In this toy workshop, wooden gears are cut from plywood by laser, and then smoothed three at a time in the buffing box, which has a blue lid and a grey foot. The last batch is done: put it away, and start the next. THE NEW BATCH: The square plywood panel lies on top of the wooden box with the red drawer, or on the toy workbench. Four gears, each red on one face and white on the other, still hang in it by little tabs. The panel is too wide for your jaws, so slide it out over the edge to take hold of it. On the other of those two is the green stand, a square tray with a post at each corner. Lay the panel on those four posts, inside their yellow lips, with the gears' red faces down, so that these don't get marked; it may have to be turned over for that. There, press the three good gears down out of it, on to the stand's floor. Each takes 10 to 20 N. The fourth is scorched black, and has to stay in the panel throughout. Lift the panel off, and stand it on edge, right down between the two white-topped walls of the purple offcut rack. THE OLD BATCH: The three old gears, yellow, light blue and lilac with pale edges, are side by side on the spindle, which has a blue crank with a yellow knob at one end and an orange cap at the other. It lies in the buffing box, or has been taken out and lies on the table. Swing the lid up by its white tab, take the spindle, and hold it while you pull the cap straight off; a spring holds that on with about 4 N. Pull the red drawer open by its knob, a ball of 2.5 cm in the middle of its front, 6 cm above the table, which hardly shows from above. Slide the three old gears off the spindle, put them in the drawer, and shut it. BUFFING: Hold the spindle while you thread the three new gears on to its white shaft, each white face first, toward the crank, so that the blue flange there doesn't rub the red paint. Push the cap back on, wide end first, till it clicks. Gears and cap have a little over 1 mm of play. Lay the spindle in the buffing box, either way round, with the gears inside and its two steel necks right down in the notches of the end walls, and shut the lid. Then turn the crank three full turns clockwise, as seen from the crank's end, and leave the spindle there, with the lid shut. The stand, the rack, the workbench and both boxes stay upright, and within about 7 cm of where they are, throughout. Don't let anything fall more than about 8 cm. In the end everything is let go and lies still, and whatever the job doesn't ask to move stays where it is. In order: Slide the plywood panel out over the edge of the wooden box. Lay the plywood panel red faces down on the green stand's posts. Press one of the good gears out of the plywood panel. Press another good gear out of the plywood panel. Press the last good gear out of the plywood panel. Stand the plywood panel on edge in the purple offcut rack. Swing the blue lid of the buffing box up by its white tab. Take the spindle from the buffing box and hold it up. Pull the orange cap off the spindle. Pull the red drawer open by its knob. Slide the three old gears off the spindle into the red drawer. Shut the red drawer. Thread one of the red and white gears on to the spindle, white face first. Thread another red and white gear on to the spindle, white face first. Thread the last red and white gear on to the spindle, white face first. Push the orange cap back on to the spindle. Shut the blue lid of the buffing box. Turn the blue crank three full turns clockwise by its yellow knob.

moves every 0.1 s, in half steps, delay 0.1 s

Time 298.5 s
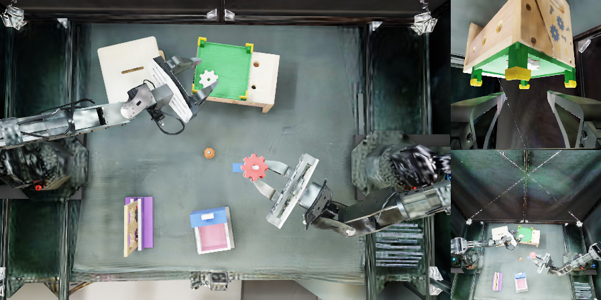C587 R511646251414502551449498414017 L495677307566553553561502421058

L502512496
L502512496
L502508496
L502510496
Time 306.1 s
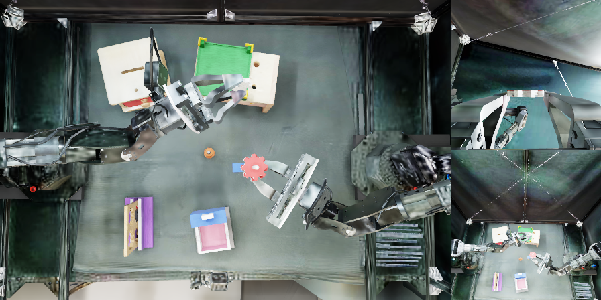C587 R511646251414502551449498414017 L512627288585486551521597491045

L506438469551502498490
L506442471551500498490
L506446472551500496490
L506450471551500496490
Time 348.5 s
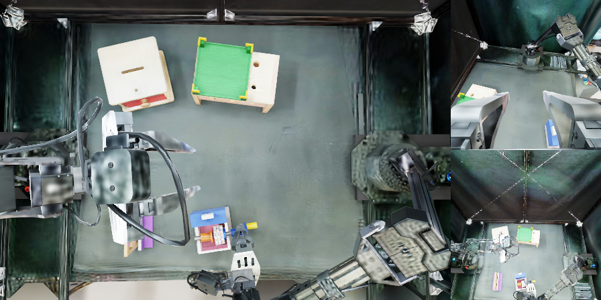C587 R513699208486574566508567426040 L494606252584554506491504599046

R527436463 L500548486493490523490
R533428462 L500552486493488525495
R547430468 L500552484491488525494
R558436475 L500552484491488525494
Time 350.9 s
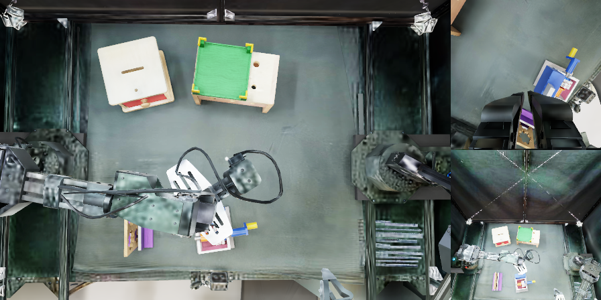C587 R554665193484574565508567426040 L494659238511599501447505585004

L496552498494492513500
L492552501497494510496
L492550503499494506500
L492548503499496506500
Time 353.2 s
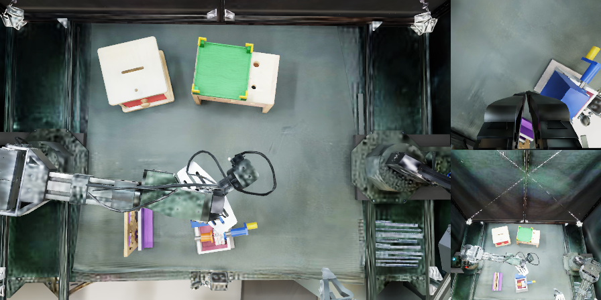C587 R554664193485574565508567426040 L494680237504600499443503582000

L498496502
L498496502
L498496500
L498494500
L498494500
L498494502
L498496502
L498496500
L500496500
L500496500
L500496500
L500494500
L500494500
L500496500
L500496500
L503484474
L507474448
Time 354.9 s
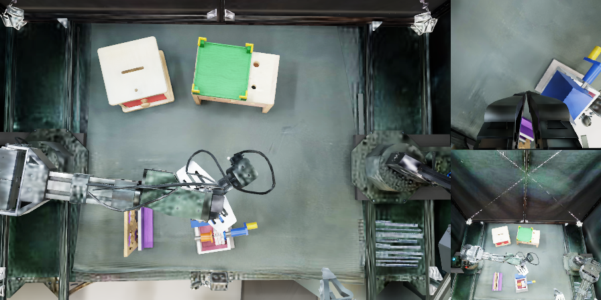C587 R554664193485574565508567426040 L493680238503600499442503581000

L512468425
L513474411
L510486435
L511498431
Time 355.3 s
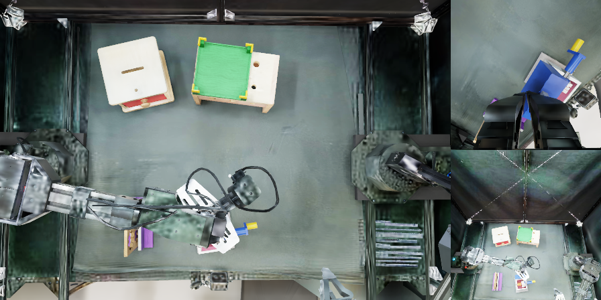C587 R554664193485574565508567426040 L495675228504600499441503581000

L514506421
L510508435
L508518435
L508522440
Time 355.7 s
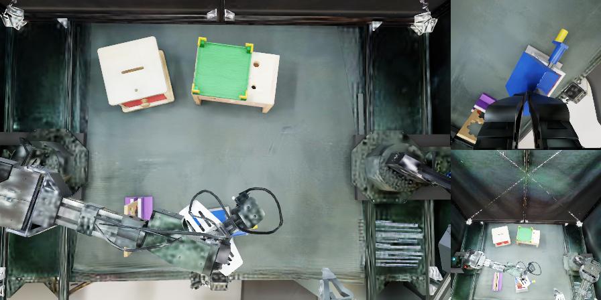C587 R554664193485574565508567426040 L496674218504600499441503581000

L509528443
L506522454
L505522462
L506522469
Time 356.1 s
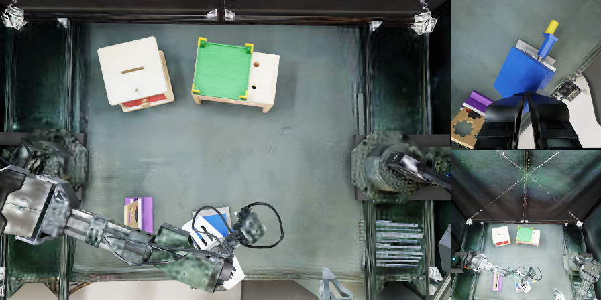C587 R554664193485574565508567426040 L497677211503600499441503581000

L504522468
L504520472
L505518474
L505518474
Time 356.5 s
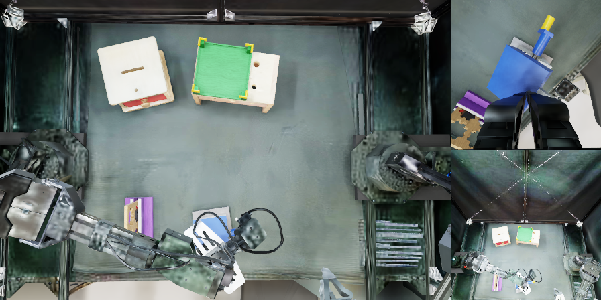C587 R554664193485574565508567426040 L498680208503600499441503581000

L505518476
L503516476
L505512480
L502508484
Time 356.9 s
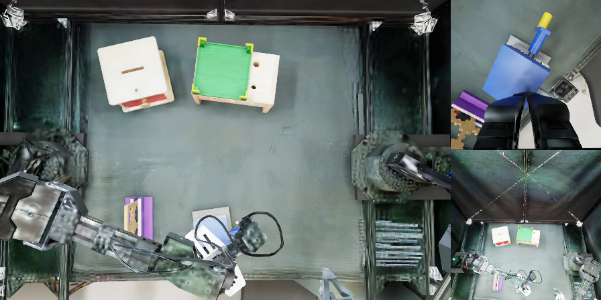C587 R554664193485574565508567426040 L498682206503600499441503581000

L502506486
L502506486
L502506486
L502506486
L502504486
L502504486
L501502490
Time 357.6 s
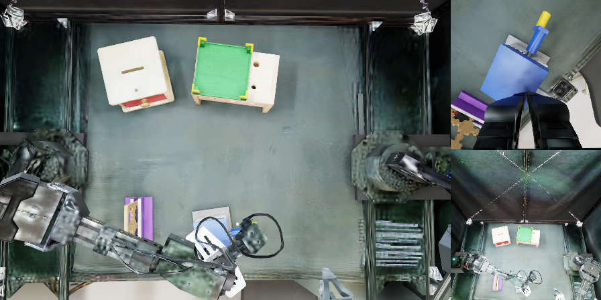C587 R554664193485574565508567426040 L498683205503600499441503581000

L501502494
hold
hold
L500508498
L499512496
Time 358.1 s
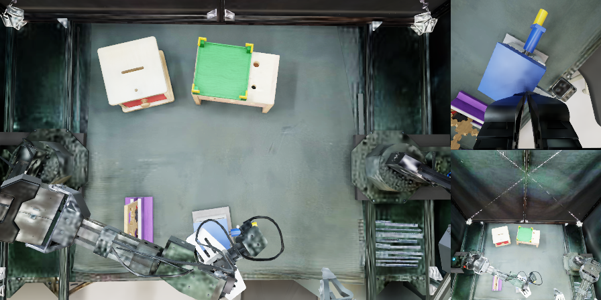C587 R554664193485574565508567426040 L498683204504600499442503581000

L497516494
L494520497
L492524499
L492528501
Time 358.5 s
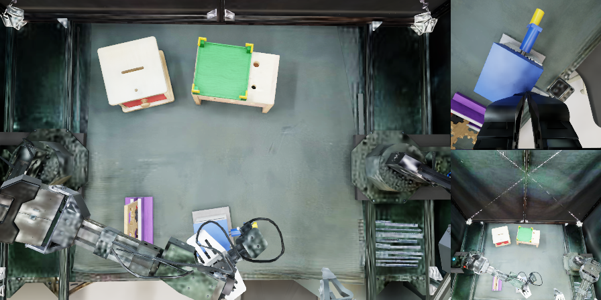C587 R554664193485574565508567426040 L499684203505600498442505581000

L494526503
L493528505
L493528507
L493528505
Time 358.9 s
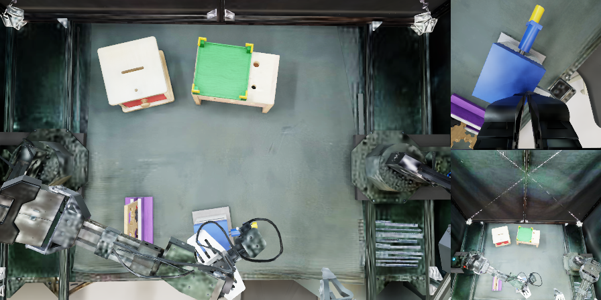C587 R554664193485574565508567426040 L499687202505600498442505582000

L495530507
L500500500500500500500
hold
hold
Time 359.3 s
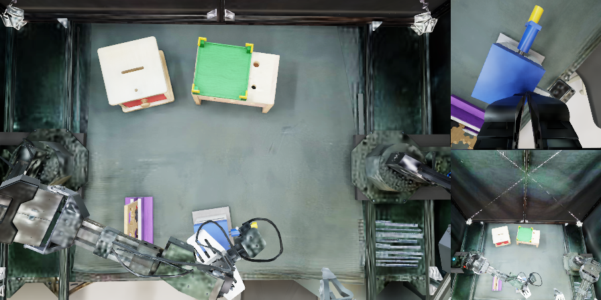C587 R554664193485574565508567426040 L499687202506600497442506582000

L498504502
hold
R491518505499492508500
R480534512502482516500
R471550518503474525500
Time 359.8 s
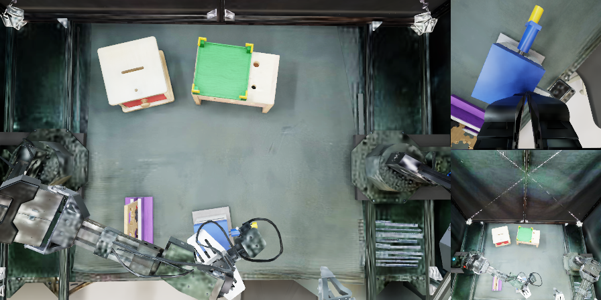C587 R552666194482574565508567426040 L499687202506600497442506582000

R469558518504470529500
R467562518504466531500
R467562520504466531500
R467564520506466531500
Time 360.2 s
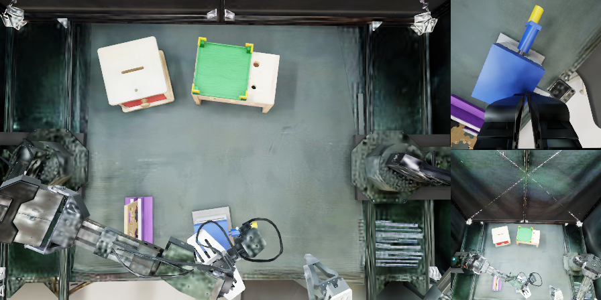C587 R546675198458568561508569428040 L499687202506600497442506582000

R467564520506466531500
R467564518506464529500
R467564518506464529500
R469564518506464529500
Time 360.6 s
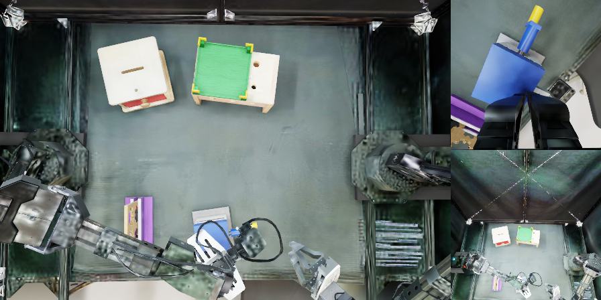C587 R540686201435556551508572431040 L499687202506600497442506582000

R469566518508464529500
R470562516511468526500
R471558518512474520500
R475548519510480515500
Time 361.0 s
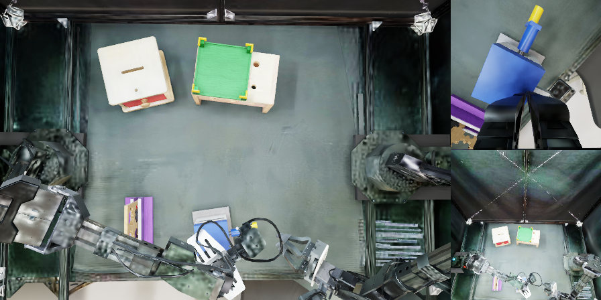C587 R535694203417542537507574433040 L499687202506600497442506582000

R484536518509488507500
R486528516508494503500
R486524518506496501500
R484522518
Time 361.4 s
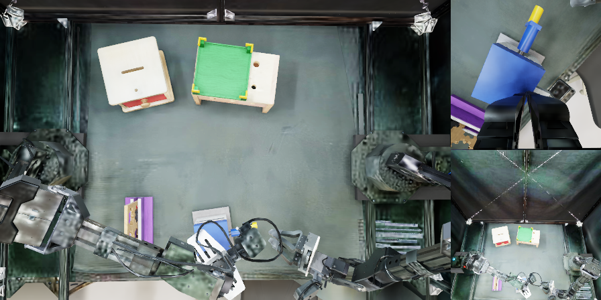C587 R531698204412536531507575435040 L499687202506600497442506582000

R486522518506500497500
R490522517506500497500
R490520517
R490520517
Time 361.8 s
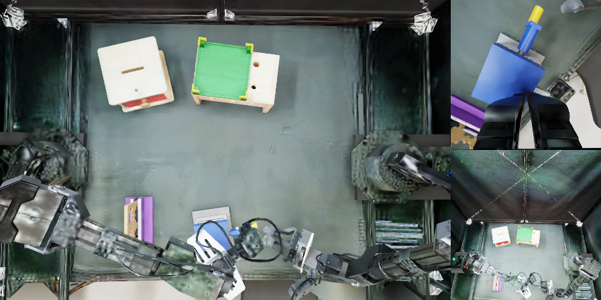C587 R528700205411535530508576436040 L499687202506600497442506582000

R490518513
R496516512
R499512510
R501512508
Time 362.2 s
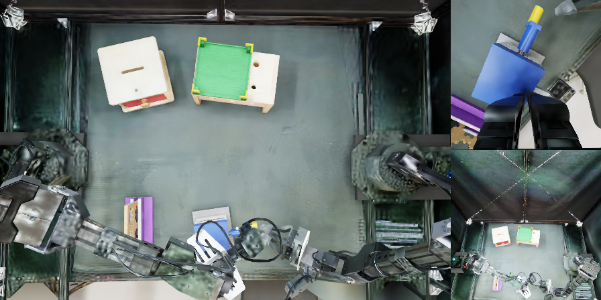C587 R527701206411535530509576436040 L499687202506600497442506582000

R503512508
R503512508
R501510508
R501510508
R503512508
R503510508
R503510508
R501510508
R501510508
R503510508
R501510508
R503510508
R503512508
R503510508
R503510508
R503510508
R503510508
R503510508
R501510508
R501506508
R501502506
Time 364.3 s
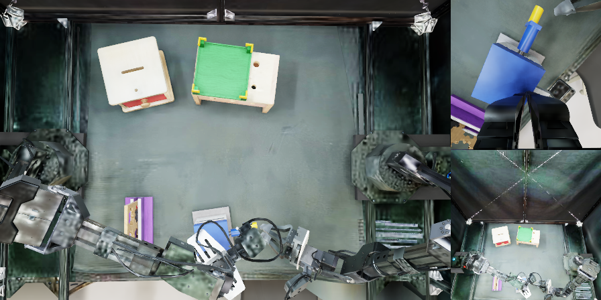C587 R527702206412536531509577437040 L499687202506600497442506582000

R501502504
R501502504
R489508507
R478514511
R474514513
R481508508
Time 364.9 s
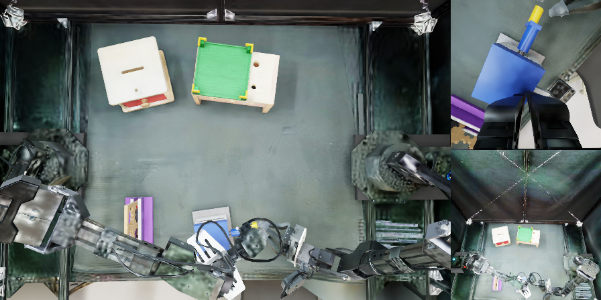C587 R525704208412536532509577437040 L499687202506600497442506582000

R484506500498498502500
R482506498
R482506502
R482504502
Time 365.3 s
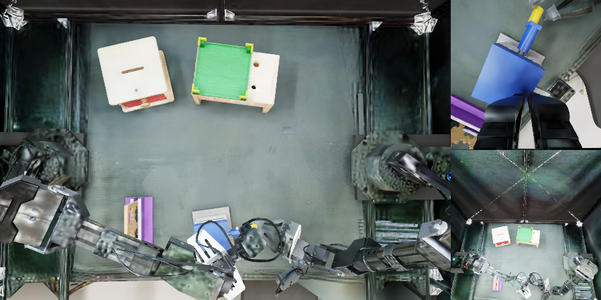C587 R522705209412535531509577437040 L499687202506600497442506582000

R482504500
R482504500
R486502498
R492500497
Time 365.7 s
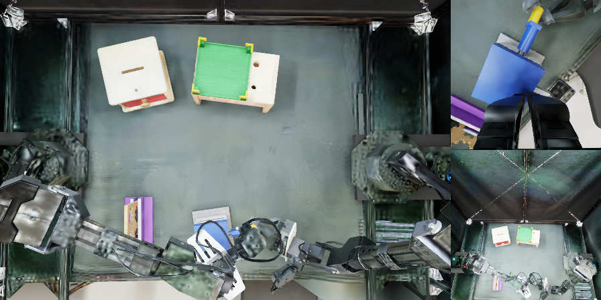C587 R520706210412536531509577437040 L499687202506600497442506582000

R495498495
R497500496
R497500496500498500461
R497498496500498502461
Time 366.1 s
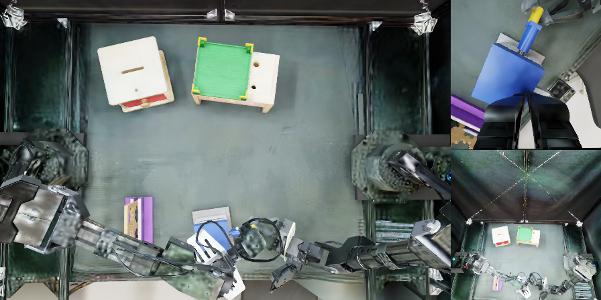C587 R520706210412535531509577437033 L499687202506600497442506582000

R496498498498500500475
R498498498500500500488
R498500500500500500488
R498498498500500500488
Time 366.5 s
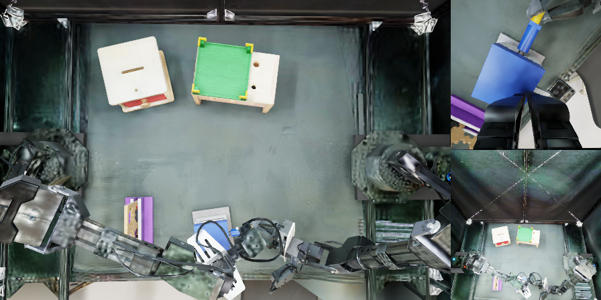C587 R520706210412535530509577437014 L499687202506600497442506582000

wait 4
R496498498
hold
R500498486
R503498476
R504494466
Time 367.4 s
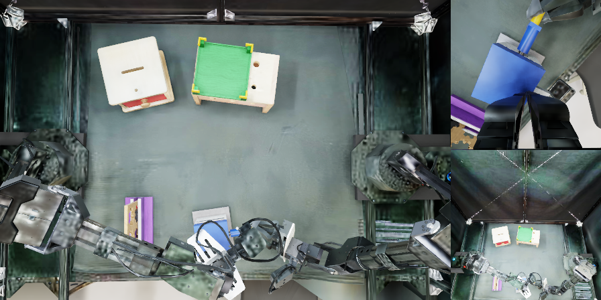C587 R519706209412536531509577437014 L499687202506600497442506582000

R507488459
R507480465
R506472469
R505466474
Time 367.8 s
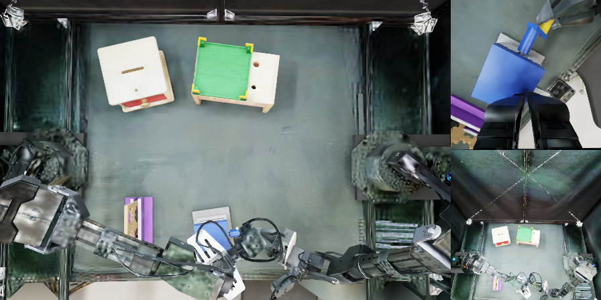C587 R520705205412536532509578438014 L499687202506600497442506582000

R505458476
R502454488
R501454494
R499456504
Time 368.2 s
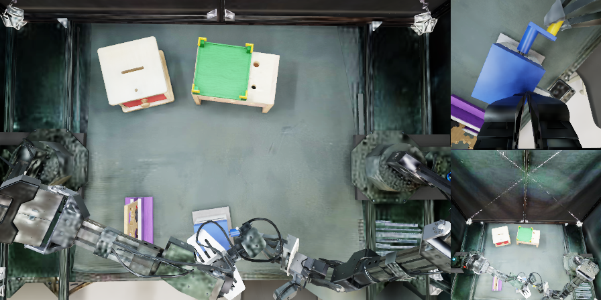C587 R520699203412536532510578438013 L499687202506600497442506582000

R498460512
R497468520
R497474526
R496482530
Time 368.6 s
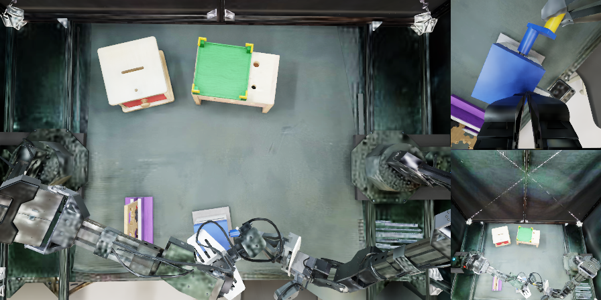C587 R520694205412536532509577437013 L499687202506600497442506582000

R496486532
R494496533
R496504534
R496512532
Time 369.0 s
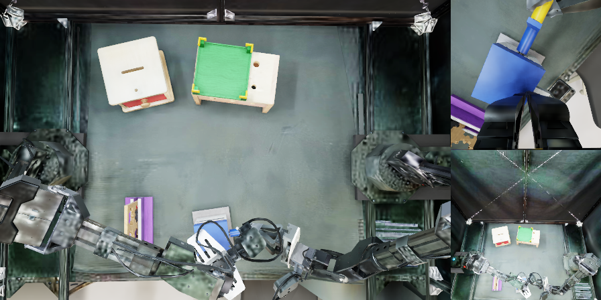C587 R519693211412536531510577437013 L499687202506600497442506582000

R496518528
R497526522
R497534520
R500540512
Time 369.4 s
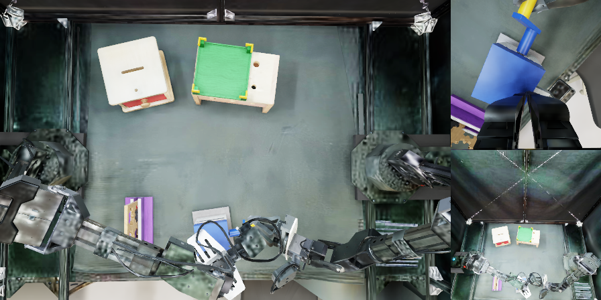C587 R518696215412535530509577436013 L499687202506600497442506582000

R501542504
R505540493
R506536485
R507530477
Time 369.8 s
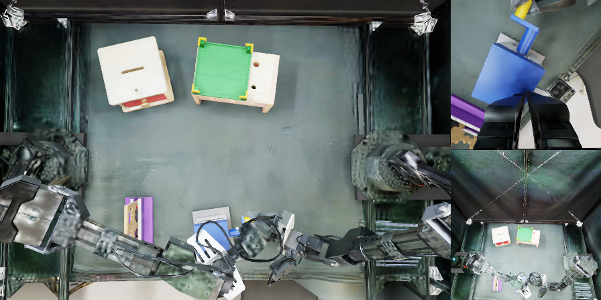C587 R518702215412536531509577437013 L499687202506600497442506582000

R506526471
R507516465
R507512463
R507502459
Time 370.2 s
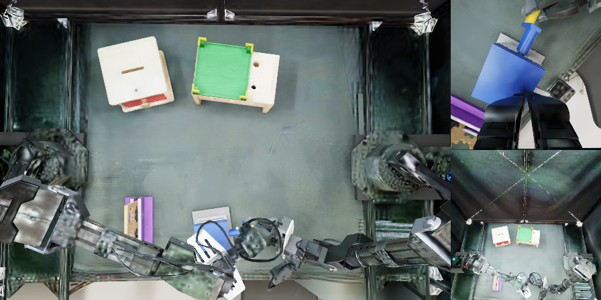C587 R519706211412535531509577437013 L499687202506600497442506582000

R507494459
R507486463
R509480465
R508472469
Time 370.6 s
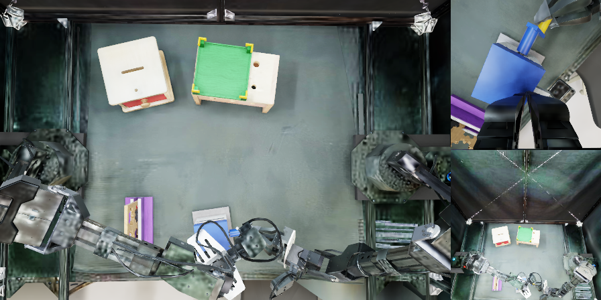C587 R520705206412536532509578437013 L499687202506600497442506582000

R508464473
R505456478
R502454486
R501456496
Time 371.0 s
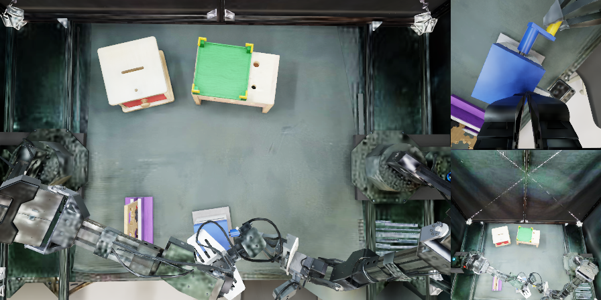C587 R520701203412536532510578438013 L499687202506600497442506582000

R498456504
R496460516
R497464520
R497474526
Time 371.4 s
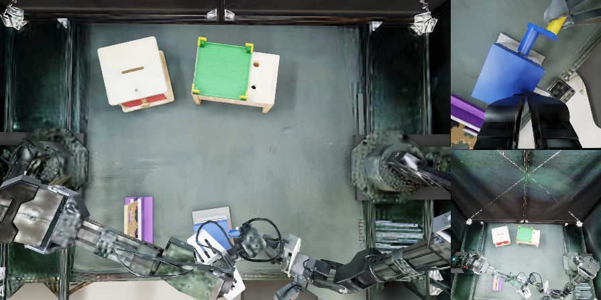C587 R520695204412536532509577437013 L499687202506600497442506582000

R496480530
R496490534
R496496534
R494504533
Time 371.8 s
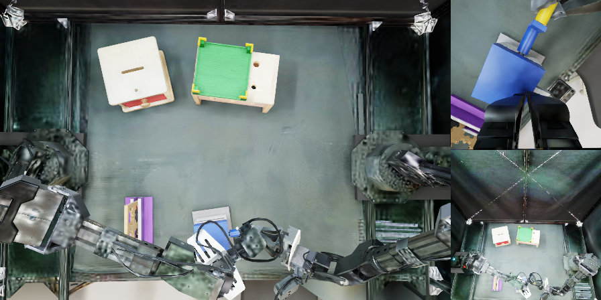C587 R519693209412536531510577437013 L499687202506600497442506582000

R496512532
R496520528
R497526524
R498534518
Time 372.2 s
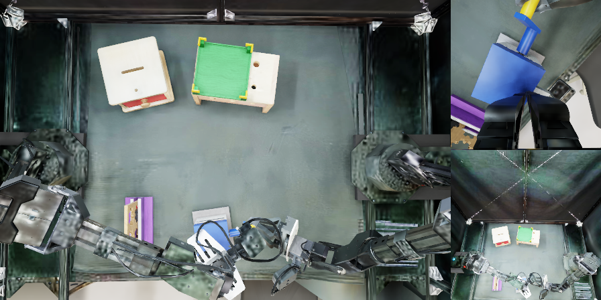C587 R518695214412536530509577437013 L499687202506600497442506582000

R500540514
R502542500
R505540493
R506536483
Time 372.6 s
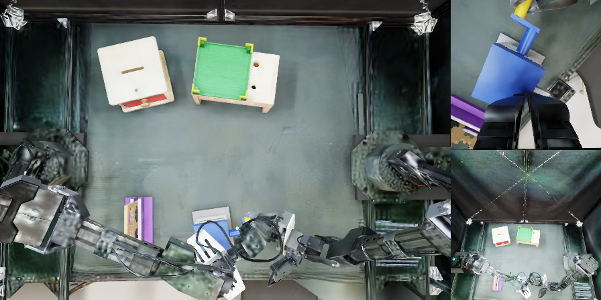C587 R518701216412536531509577436013 L499687202506600497442506582000

R505530476
R505518480
R505512478
R505510476
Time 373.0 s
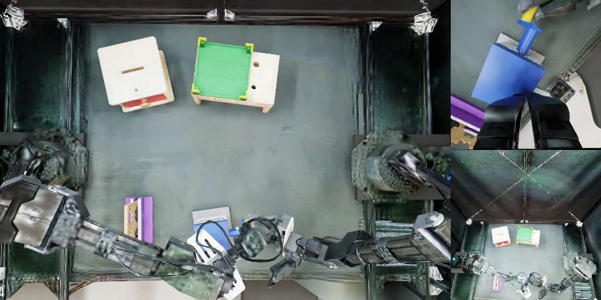C587 R518705213412536531509578438013 L499687202506600497442506582000

R505510476
R504506482
R504502482
R504502482
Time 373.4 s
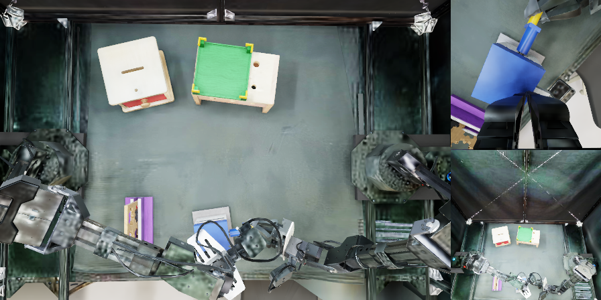C587 R519706210412535531509577437013 L499687202506600497442506582000

R505500478
R505500476
R505500478
R504500486
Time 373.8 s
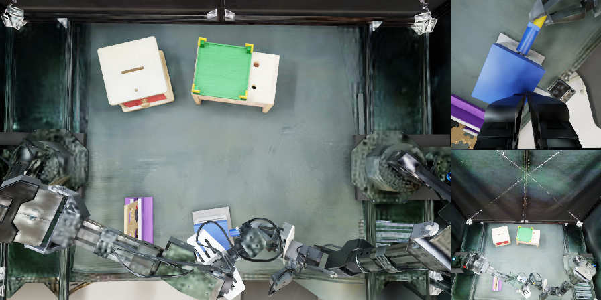C587 R519706208412536531509577437013 L499687202506600497442506582000

R503500490
R501500490
R503500492
R503500492
R503500492
R503500492
R503500492
R503500492
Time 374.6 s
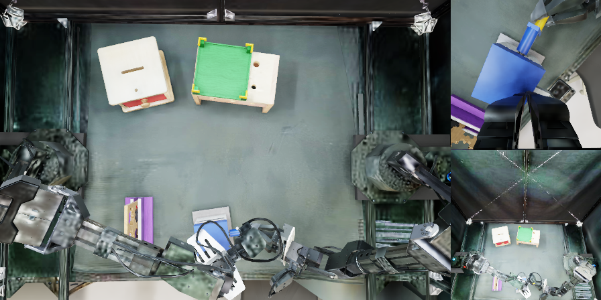C587 R519706207412535531508577437013 L499687202506600497442506582000

R501502494
R501502494
R501502496
R501502496
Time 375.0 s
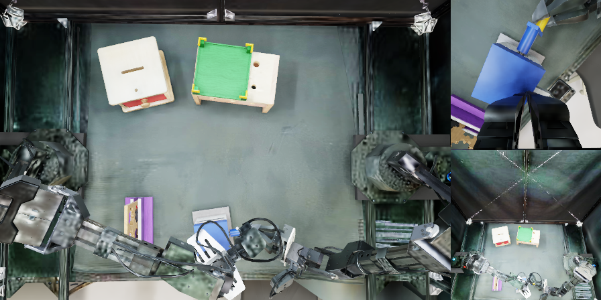C587 R519706207412535531509577437013 L499687202506600497442506582000

R504496486
R505488476
R506480471
R504472472
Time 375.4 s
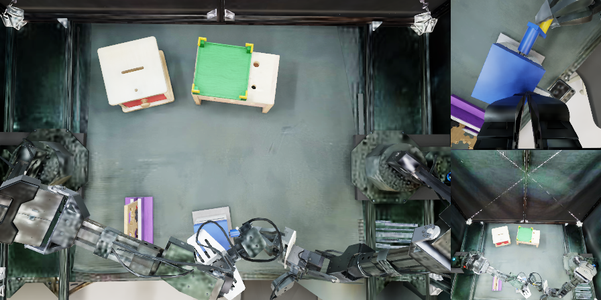C587 R520705205412535532509578438013 L499687202506600497442506582000

R503464478
R502458482
R499454490
R498454498
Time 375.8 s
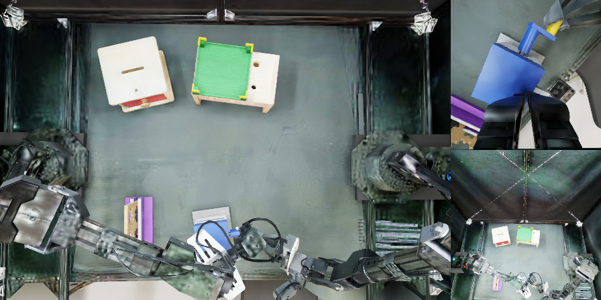C587 R521701203412536532510578438013 L499687202506600497442506582000

R497456508
R496460516
R493466523
R494472529
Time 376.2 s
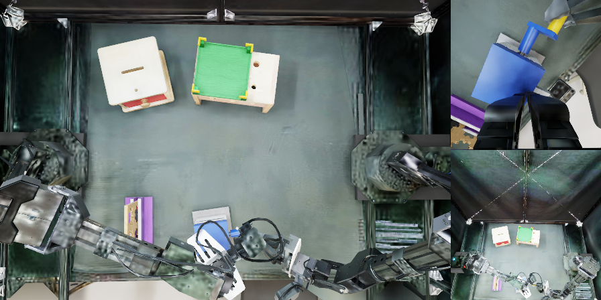C587 R520695204412536531510578438013 L499687202506600497442506582000

R491480535
R491486541
R491496541
R490504543
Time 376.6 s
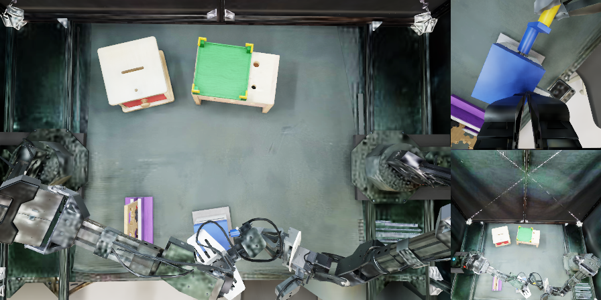C587 R520693208412536530511577438013 L499687202506600497442506582000

R493514539
R495522538
R496530532
R497540526
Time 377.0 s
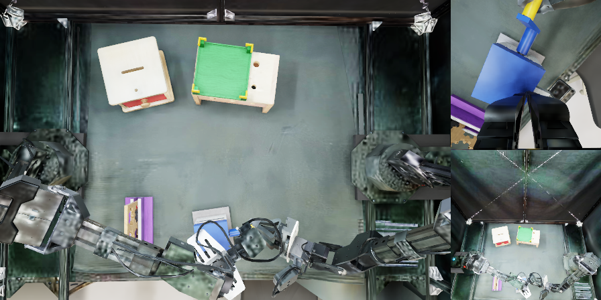C587 R518694213411535530509577437013 L499687202506600497442506582000

R500542514
R501542506
R502540496
R504536486
